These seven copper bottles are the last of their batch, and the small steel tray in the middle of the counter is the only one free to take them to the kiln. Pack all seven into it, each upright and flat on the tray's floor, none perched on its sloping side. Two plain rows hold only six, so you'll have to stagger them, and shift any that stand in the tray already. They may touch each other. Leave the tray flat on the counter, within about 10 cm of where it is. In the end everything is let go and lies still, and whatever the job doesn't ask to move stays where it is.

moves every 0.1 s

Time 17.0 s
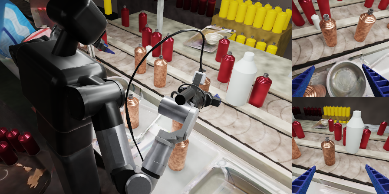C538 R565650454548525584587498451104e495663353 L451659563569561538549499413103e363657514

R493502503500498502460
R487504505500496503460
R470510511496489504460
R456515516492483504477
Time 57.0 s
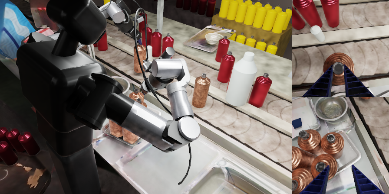C538 R507673481472577558590500544047e530642384 L492662589549577540564499423024e405627534

R559490525499521500500 L496494441501506499490
R559490526500523500500 L497493438502508499490
R558490525500524500500 L497493438502508499490
R558490525500524500500 L496494438501507499490
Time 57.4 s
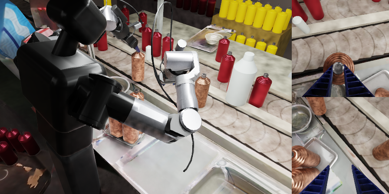C538 R533668492493576564599500510047e532638392 L490662562553577536557499418024e398633534

R558491525500524500500 L497494437501507499490
R558492525499523501500 L497496437501507499490
R557491525499522501500 L497499436501508499490
R555492523499520500500 L497505442501507500490
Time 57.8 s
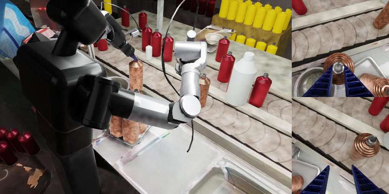C538 R557664503515577563597500477047e532633404 L488662536556577531549499413024e398636533

R552494522500518500500 L497509447501506499490e504496501
R542497518500513500500 L498511458501504499490e501491503
R534500514499509501500 L498510468502503500490
R523501509499505501500 L500506480
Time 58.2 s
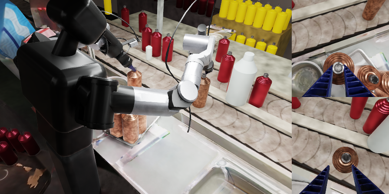C538 R574663510525577559592500461047e531627415 L487667520557577528545500411024e399635533

R514501505 L500503487e500490503
R506501502 L501499496e497488505
L501497500
L502497501
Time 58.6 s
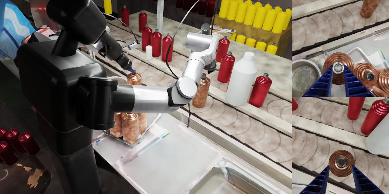C538 R576663511525577559591501460047e530626418 L487668517557577528545500411024e400633533

L502497501
L502497501
L502497501
L502497501
L501498501
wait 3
R501505502 L499504496
R503509504 L498510492
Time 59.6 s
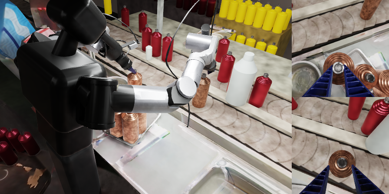C538 R576664512525577559592501460047e530626418 L487668517558576529545500411024e400634533

R504515505 L496524491e493504500
R506518506 L496533494e489506499
R504515504 L497531498
R503510502 L497527498
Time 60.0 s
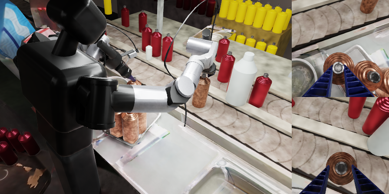C538 R578670514525577559592501460047e529627421 L487679515558576529544500410024e397637533

R502504501 L498518500
L498513499
L500506499
L499503499
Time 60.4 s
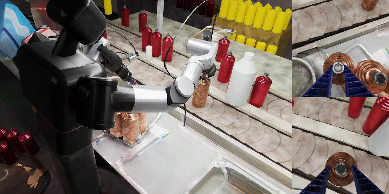C538 R578671514525577559592501460047e528627421 L486683515558576529545500410024e396639532

hold
hold
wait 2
R500499500500501500460 L500501500500501500524
R500499500500501500460 L500501500500501500524
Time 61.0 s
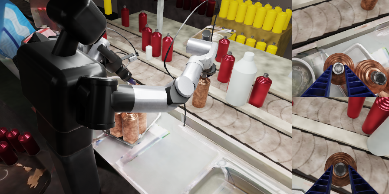C538 R578671514526577559591501459029e528627421 L487683515558576528544500410036e396639532

R499500500500500500467 L499501500500500500519
R499500500500500500477 L498502500
R499500500500500500477 L498502500
R499500500500500500477 L498502500
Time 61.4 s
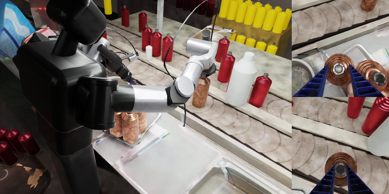C538 R578671514526577559591500459024e528627421 L487683515559576529544500410046e396639532

L499502499
R500494501 L498495500
R500489502 L497487501
R498478502 L491478507
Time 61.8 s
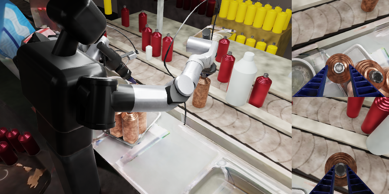C538 R578669514526578557591500459024e529626421 L486679515558576528544500410046e394636533

R494469502 L485474512
R479475500502498499490 L471473525
R465486498502496499490 L459474534
R450495494501495499490 L453477538
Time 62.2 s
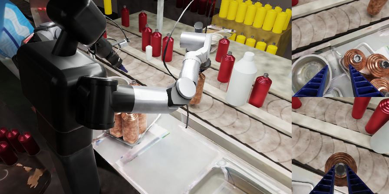C538 R567663512524578558592500461024e530628418 L473668526559576528543500410046e377623534

R443495491501495499490 L453477537
R438495492501493499490 L461482532
R439495491501494499490 L468486526
R439495491501494499490 L477492518
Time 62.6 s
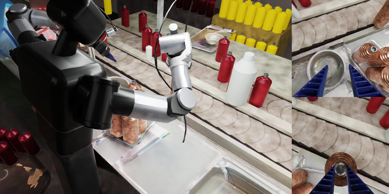C538 R543662508521577560594500467024e530635412 L458659538559575528543500410046e354601526

R438497492501493499490 L485496512
R442502492501494500490 L492501505e495502497
R448506492501495500490e501501497 L497502502
R459509494501497499490e503496496 L498502500
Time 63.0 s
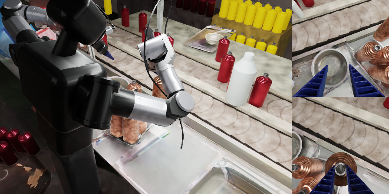C538 R520665504516577561596501473024e528638412 L456658540559576529543501410046e351596523

R470509495501497498490 L498502500
R480506498 L499502500
R487504499 L499502500
R494501500e503493499 L498502500
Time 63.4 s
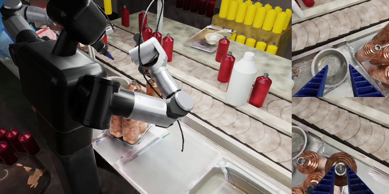C538 R512668503515577562597500475024e528639411 L456659540559576529543500410046e351596523

R498499500e504492499 L498502500
R501496501 L499502500
R500497502 L499502500
R500497502 L499502500
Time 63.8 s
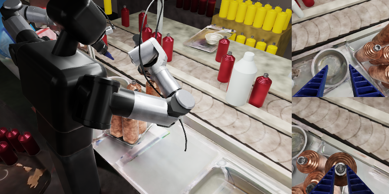C538 R512668502516577562597500475024e529637411 L456659540559576528543501410046e351596523

R500497501 L499502500
R500497501 L499501500
R500497502 L499501500
R500497502 L498501500
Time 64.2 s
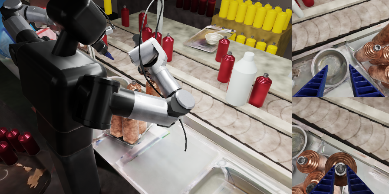C538 R512668502516577562597500475024e529637411 L456659540559576529543500410046e351596523

R500497501 L498502500
R500497501 L499503500
R500497502 L499502500
R500497502
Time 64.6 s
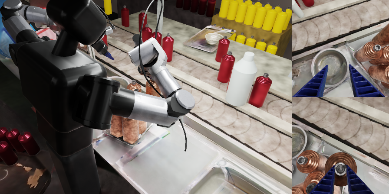C538 R512668502516577562597500475024e529637411 L456659540559576528543500410046e351596523

R500497501
R500497501 L499501500
R500497502 L499501500
R500497502
R500497501 L499501501
R500497501 L499501501
R500497502 L499501500
R500497502
R500497501
R500497501
R496502499
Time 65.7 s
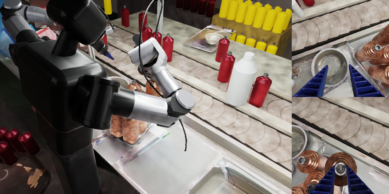C538 R512668502516577562597500475024e529638411 L455659540558576528544500410046e351596523

R493508497
R493521497
R494529499e498510490
R496528499e499508491
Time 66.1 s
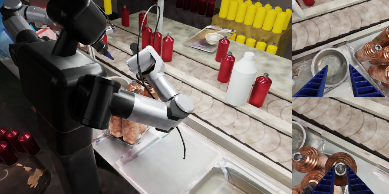C538 R510678501516577562597500475024e528641408 L455659540558576528544500410046e351596523

R499522499
R500514501
R500509500
R501502501
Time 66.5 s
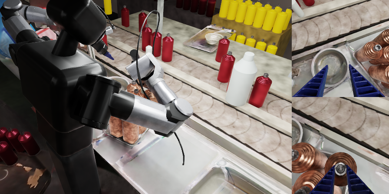C538 R509683501516577562597500475024e527644406 L455659540558576528544500410046e351596523

hold
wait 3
R500498501500500500525
R500498501500500500525
R500492500500500500520
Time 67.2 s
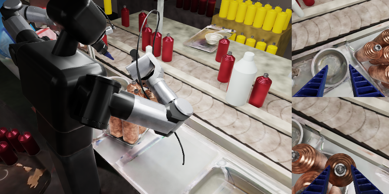C538 R510682501516576563597500475045e528643406 L455659540558576528544500410046e351596523

R500488498
R498474490
R495465482
R494465478
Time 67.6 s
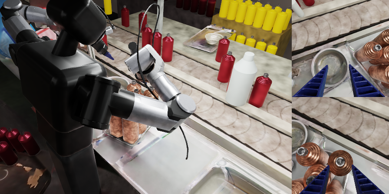C538 R508672496515577562597501475047e530638406 L455659540558576528544500410046e351596523

R494471475
R495481481e510477491
R496488489e510477492
R498496494
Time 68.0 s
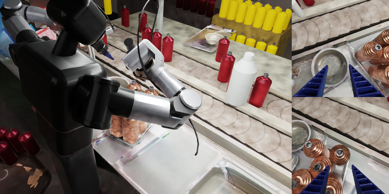C538 R507664490516576563597500475047e533631403 L455659540558576528544500410046e351596523

R498500498
R499502499
R499501499
hold
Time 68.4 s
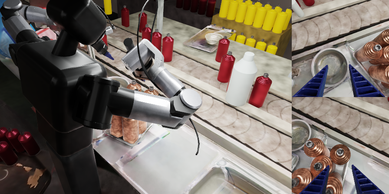C538 R507664490516576563597500476047e534631403 L455659540558576528544500410046e351596523

hold
hold
hold
hold
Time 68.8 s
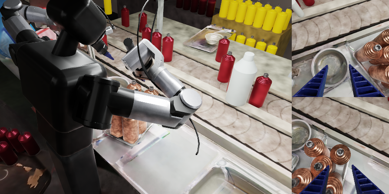C538 R507664490516576563597500476047e534631403 L455659540558576528544500410046e351596523

hold
hold
hold
hold
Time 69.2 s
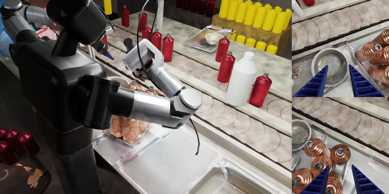C538 R507664490516576563597500476047e534631403 L455659540558576528544500410046e351596523

done
